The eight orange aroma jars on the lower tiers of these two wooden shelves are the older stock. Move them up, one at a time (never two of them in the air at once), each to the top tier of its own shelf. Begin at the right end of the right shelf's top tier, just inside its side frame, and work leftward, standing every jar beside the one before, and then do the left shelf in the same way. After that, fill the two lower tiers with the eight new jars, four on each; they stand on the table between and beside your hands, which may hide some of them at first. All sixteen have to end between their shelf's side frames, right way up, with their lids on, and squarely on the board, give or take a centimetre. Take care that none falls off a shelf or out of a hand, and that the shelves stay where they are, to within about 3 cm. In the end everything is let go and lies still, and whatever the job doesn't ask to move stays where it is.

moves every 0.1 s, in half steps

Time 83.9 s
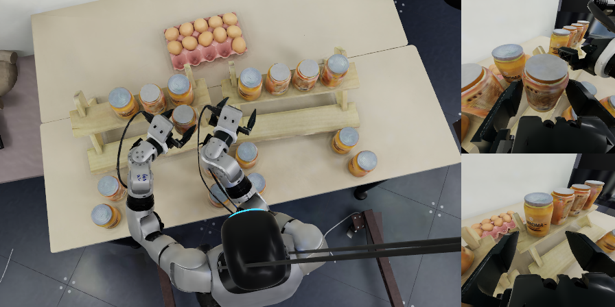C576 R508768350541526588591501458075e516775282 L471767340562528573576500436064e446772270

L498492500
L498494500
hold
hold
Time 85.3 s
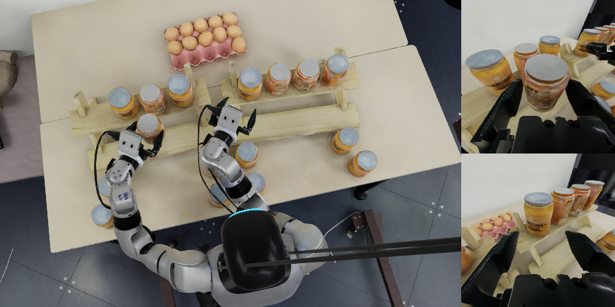C576 R508768350541526588591501458075e516775282 L448766334537528589592500462064e441773260

L418500483500470500490
L413502489500468500490
L409502494500466502490
L409504496500466502490
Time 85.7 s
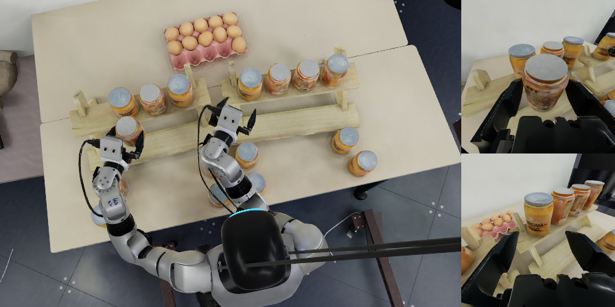C576 R508768350541526588591501458075e516775282 L436766332523526594597499476064e440773258

L409506504500466502490
L410506513500466502490
L415504516498468502490
L427508528497472504490
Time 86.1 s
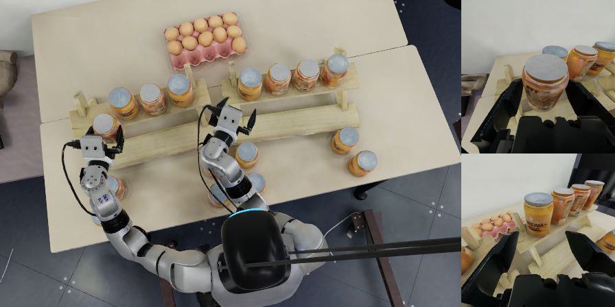C576 R508768350541526588591501458075e516775282 L421765334505525597600498495064e440771259

L440512535495476503490
L452514537495480503490
L469518524493486503490
L479518522495492503490
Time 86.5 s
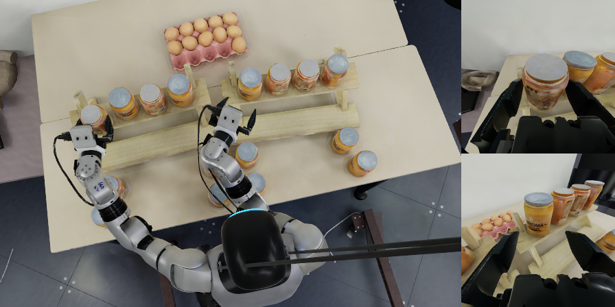C576 R508768350541526588591501458075e516775282 L413766340493526596600498508064e441767266

L485512524495496503490
L489508524
L492508521495500505490
L496510511495500505490
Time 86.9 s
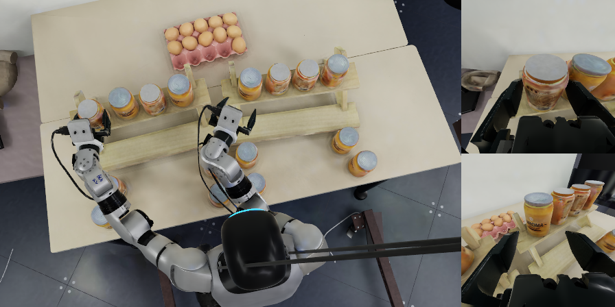C576 R508768350541526588591501458075e516775282 L410767344491526596599498510064e441764269

L499514506
L502518502
L502514500
L500514500
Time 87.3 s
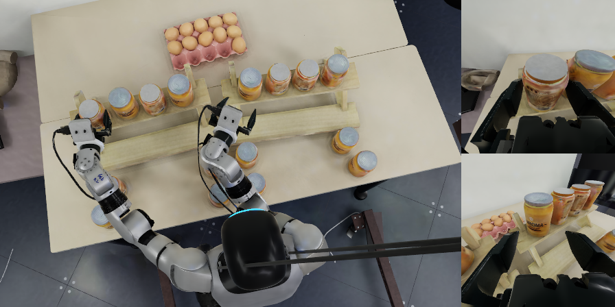C576 R508768350541526588591501458075e516775282 L410769345491527596600498510064e442764269

L500512500
L502508502499502504514
L504506501500502502512
L504504501498502502510
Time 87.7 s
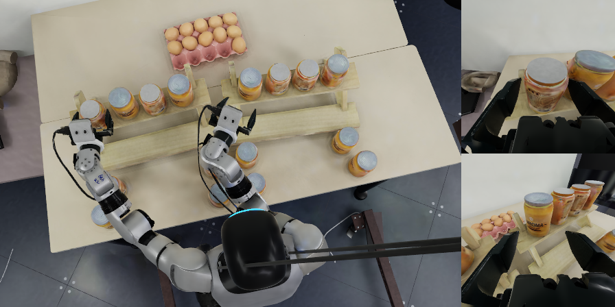C576 R508768350541526588591501458075e516775282 L410768345491524597600499509074e442765269

L504510501
L504514499494500501500
L502514498494500501500
L502514498494500501500
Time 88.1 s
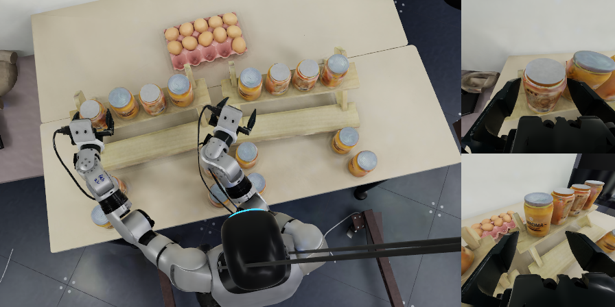C576 R508768350541526588591501458075e516775282 L411768345492525597600499509075e442765269

L502512500
L500508500
L500504500
hold
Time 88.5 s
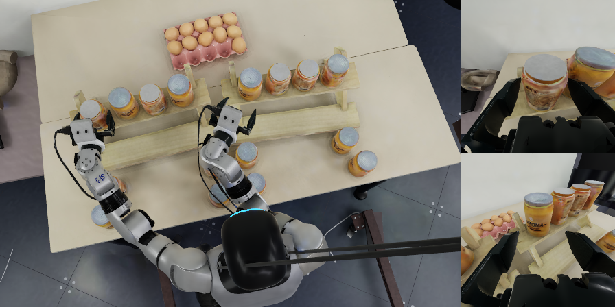C576 R508768350541526588591501458075e516775282 L411770345492527596600499509075e442765269

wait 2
Re502500502 Le500500500
Re505500507 Le500500500
R522486504502490498500 L504498470
R545474509507480497500 L506494440
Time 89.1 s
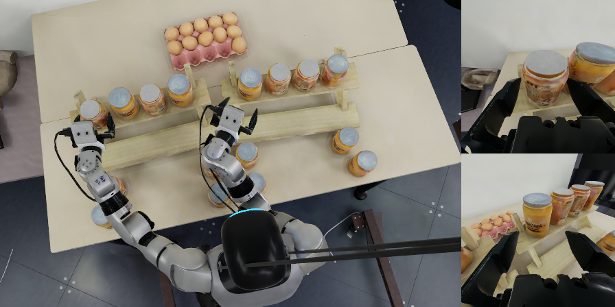C576 R509768350540526588591501459075e517775282 L411771344491528595600500510075e442766268

R561462510509472496500 L508486420
R536470505507480497500 L508474451506502499500
R530500494504472499500 L529484467506514499500
R538528485500462500500 L547502471502526498500
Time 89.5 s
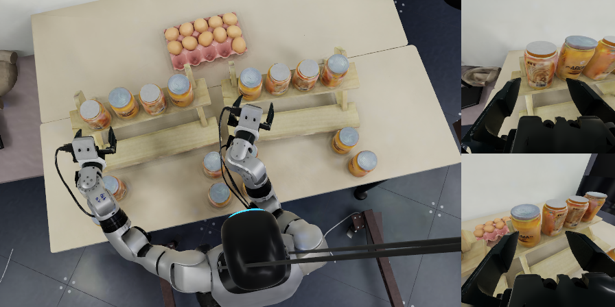C576 R520766351526522594596500474075e526781284 L414771333495529596600501505075e440772258

R551532480502456500500 L564514468500536500493
R541524478504452501500 L571514473500540500492
R543526480504456503500 L572514478502542500495
R543528480504456503500 L574516478502542498500
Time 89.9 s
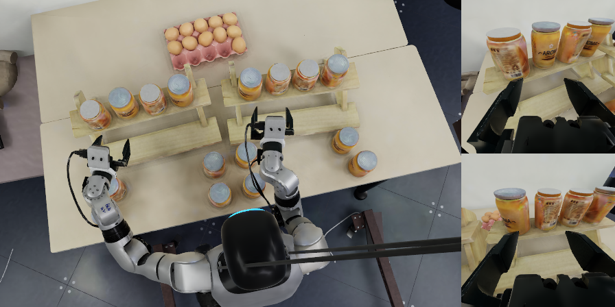C576 R529772348500521598600499500075e543790280 L426775328517530594598501482068e440775252

R547528481504456503500 L574518478500544498500
R549524479503458505500 L576522476500544498500
R549520481503458507500 L574524476498544500500
R551520482505460507500 L574522476500542500500
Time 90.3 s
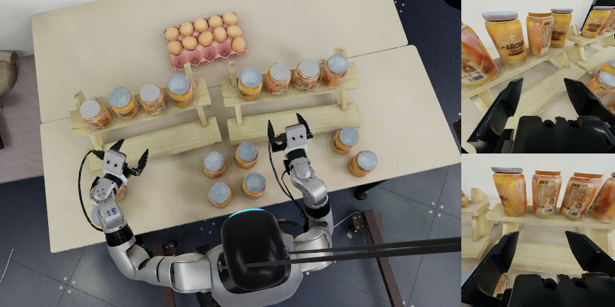C576 R537779344477522595597498524075e561792273 L437779325538531587591501460068e440776249

R536506491505476507500 L574524476498542500500
R522492500507492505500 L575526474498542500500
R511486504505500505500 L575526474498544500500
R518492504 L573528474498544500500
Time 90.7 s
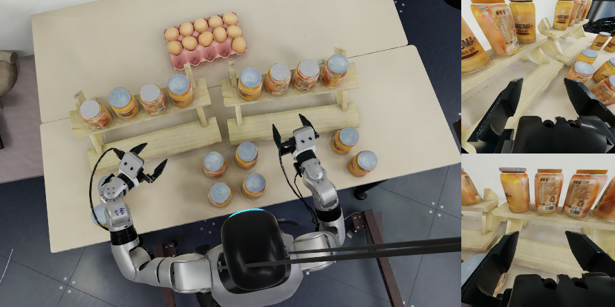C576 R539780343464519591593501536075e568791267 L453783321562532572575501434068e441778248

R520496504 L571528473498542500500
R518496504 L571530473498540500500
R512500500 L568528475498540502500
R508500500 L562526478498538502500
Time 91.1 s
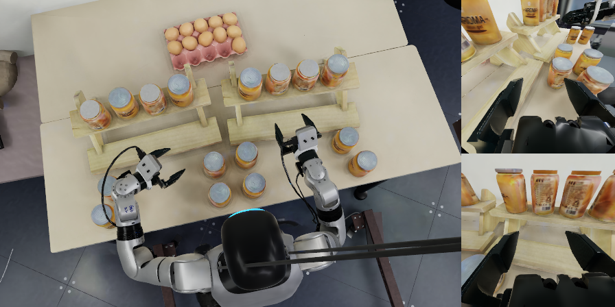C576 R541780343466519592594501535075e569791267 L466788317578532553556500417068e442779249

R504500501 L542520482498528502500
L534518484498516500500
Re510494500 L527516487500508500500
Re510494500 L527512489500506500500
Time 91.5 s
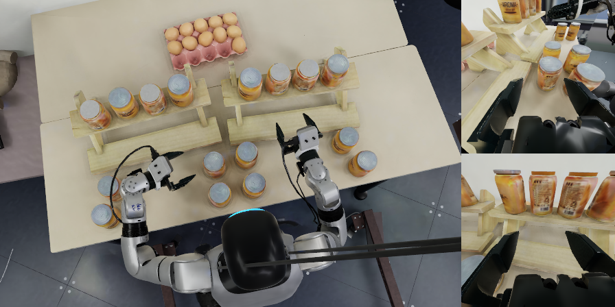C576 R542779343466518592594500534075e569790267 L473790314584533543546500411068e443780250

L520512492
R496504497 L516510493498502500500
R500502500 L514510493498502498500
L512510492
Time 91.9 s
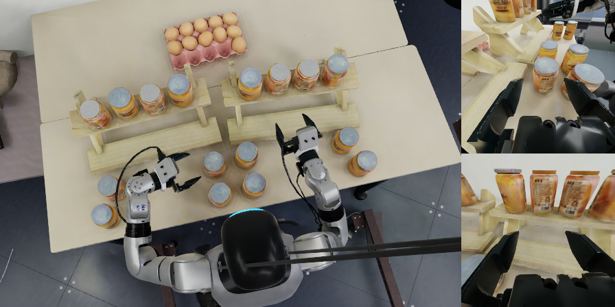C576 R541780343466518592594501535075e570790267 L476792313585533541544500410068e444781249

L512510492498502498500
L511508494
L505506495
L501504496
